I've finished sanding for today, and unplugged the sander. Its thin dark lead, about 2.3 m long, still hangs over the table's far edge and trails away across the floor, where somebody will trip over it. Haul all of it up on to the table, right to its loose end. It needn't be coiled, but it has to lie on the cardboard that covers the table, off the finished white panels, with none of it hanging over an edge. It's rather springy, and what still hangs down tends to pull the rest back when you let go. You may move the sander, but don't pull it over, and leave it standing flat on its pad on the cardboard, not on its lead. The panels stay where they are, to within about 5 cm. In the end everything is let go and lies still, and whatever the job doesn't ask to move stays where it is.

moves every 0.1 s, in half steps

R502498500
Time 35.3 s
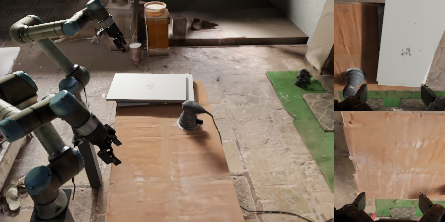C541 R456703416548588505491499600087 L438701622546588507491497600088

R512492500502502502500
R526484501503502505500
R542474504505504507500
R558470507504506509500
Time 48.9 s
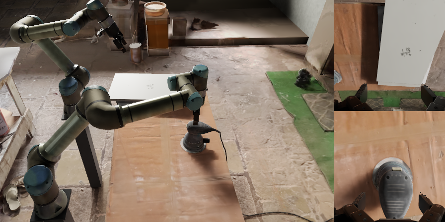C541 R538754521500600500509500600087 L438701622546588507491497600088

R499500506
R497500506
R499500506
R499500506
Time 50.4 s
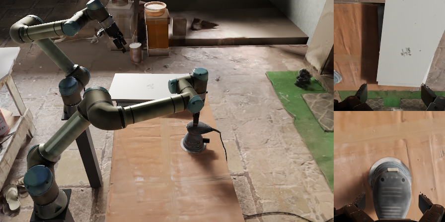C541 R539761524499600500510500600087 L438701622546588507491497600088

R505532505
R504524503
R502524502
R500526500
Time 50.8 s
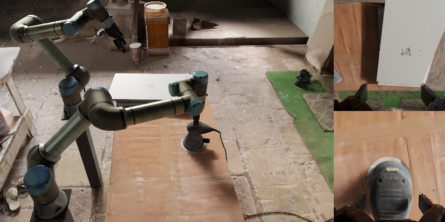C541 R539766524499600500510500600087 L438701622546588507491497600088

R500532500
R500532500
R500528500
R500524500
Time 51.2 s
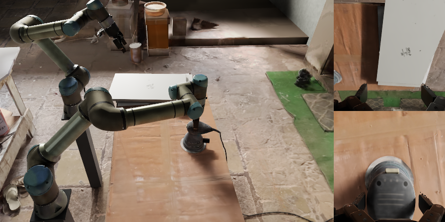C541 R539771524499600500510500600087 L438701622546588507491497600088

R500522500
R500522500
R500520500
R498518500
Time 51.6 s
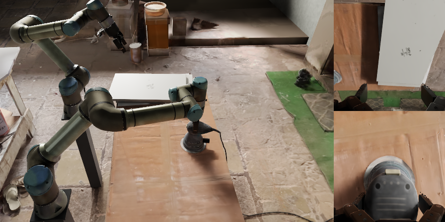C541 R539774524499600500510500600087 L438701622546588507491497600088

R500512500
R500508500500500500460
R500502500500500500460
R500500500500500500460
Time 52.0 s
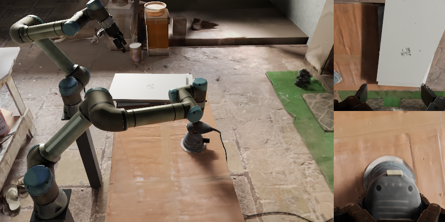C541 R539775524499600500510500600081 L438701622546588507491497600088

R500500500500500500460
R500500500500500500460
R500500500500500500460
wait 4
R500488500
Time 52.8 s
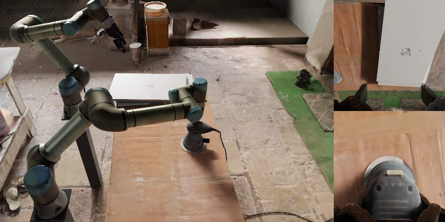C541 R539775524499600500510500600081 L438701622546588507491497600088

R500476500
R500464500
R504462501
R504472501
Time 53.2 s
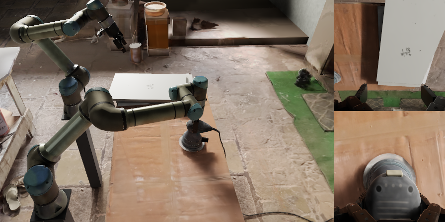C541 R539772524498600500510501600081 L438701622546588507491497600088

R504480501
R504486501
R504486501
R504486501
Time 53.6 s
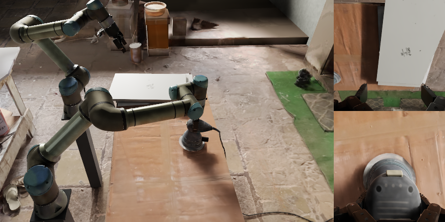C541 R539771524498600500510501600081 L438701622546588507491497600088

R502488500
R502490500
R502492500
hold
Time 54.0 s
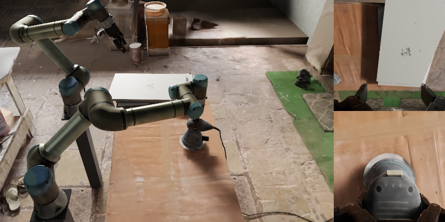C541 R539770524499600500510500600081 L438701622546588507491497600088

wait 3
R501500496
R503498486500498500490
R503494472500494500490
R507490452500490500490
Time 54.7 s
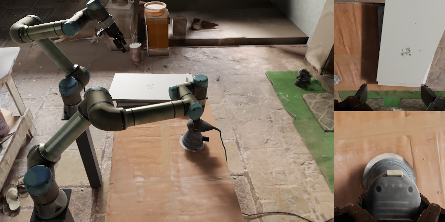C541 R539769522499600500507500600081 L438701622546588507491497600088

R507486438500486500490
R508484424500484500490
R504484411500480500490
R503482399502478500490
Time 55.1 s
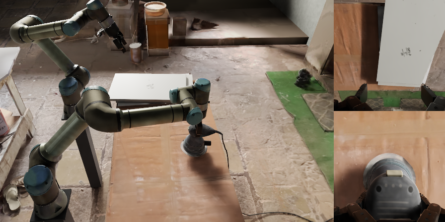C541 R540767508499600500497500600081 L438701622546588507491497600088

R499480388502476500490
R494480379502474500490
R487480373500470498490
R482482366500468498490
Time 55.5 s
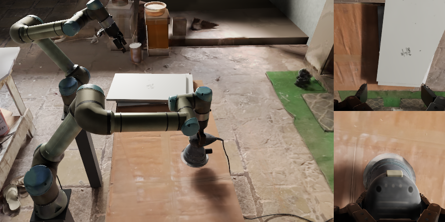C541 R539763487499600501479499598081 L438701622546588507491497600088

R473482363500466500490
R466484357500466500490
R455484357500464500490
R447488358500464498490
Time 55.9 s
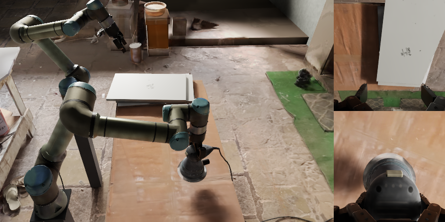C541 R532760462499600501459499591081 L438701622546588507491497600088

R440490363500464500490
R432496365500462500490
R424496372500462500490
R415502376500462500490
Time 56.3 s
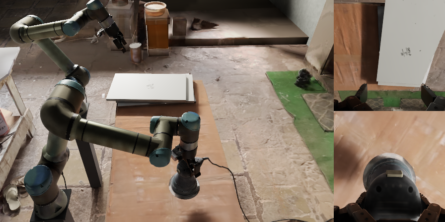C541 R520758438499600500438499579081 L438701622546588507491497600088

R410504383500462500490
R408508391500462500490
R405510401500462500490
R403514411500464500490
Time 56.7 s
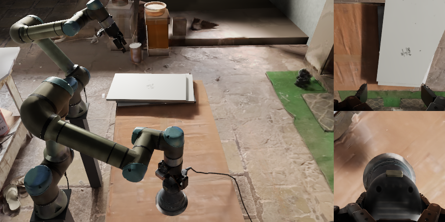C541 R503759419499600500422499562081 L438701622546588507491497600088

R401518420500466500490
R403520429500466500490
R405522440500468500490
R408522448500468500490
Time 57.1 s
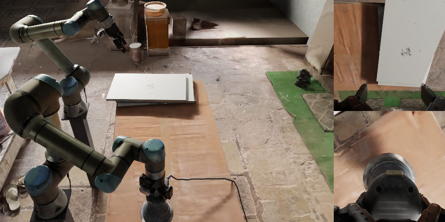C541 R486763407500600500410500544081 L438701622546588507491497600088

R413524455500472500490
R420524463500472500490
R426524470500476500490
R433524477500478500490
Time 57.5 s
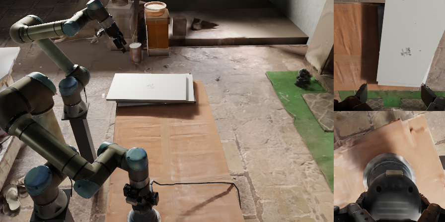C541 R472766400500600500404500529081 L438701622546588507491497600088

R442522481500482500490
R452520485502484500490
R461516489502488500490
R471514493502490500490
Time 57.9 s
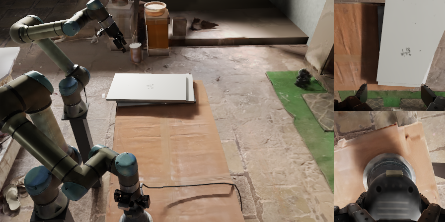C541 R464769398500600500402500519081 L438701622546588507491497600088

R482510497500494500490
R492506499
R496504499
R498504500
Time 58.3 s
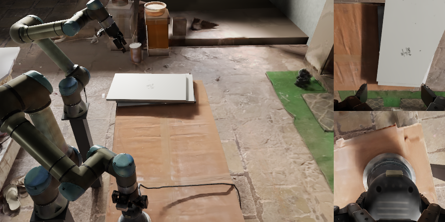C541 R462770397500600500402500518081 L438701622546588507491497600088

R498504500
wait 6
R500512500
R500524500
R500526500
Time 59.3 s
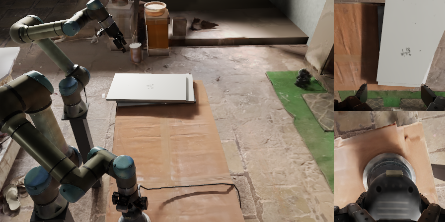C541 R462773398500600500402500518081 L438701622546588507491497600088

R500516500
R500510500
R500506500
hold
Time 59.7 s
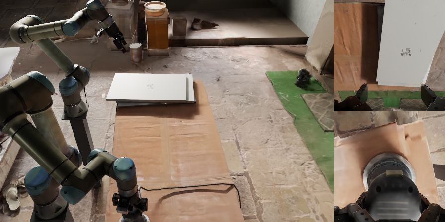C541 R462774398500600500402500518081 L438701622546588507491497600088

R500500500500500500514
R500500500500500500506
R500500500500500500506
R500500500500500500505
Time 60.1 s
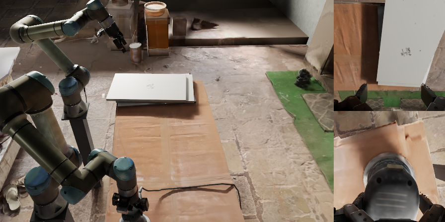C541 R462774397500600500402500518087 L438701622546588507491497600088

hold
hold
hold
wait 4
R500488500
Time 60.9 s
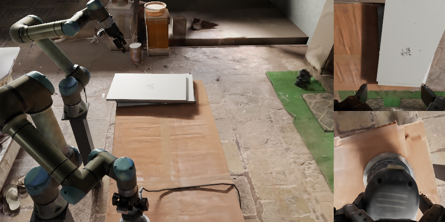C541 R462774398500600500402500518087 L438701622546588507491497600088

R500476500
R500464500
R500464500
R500464500
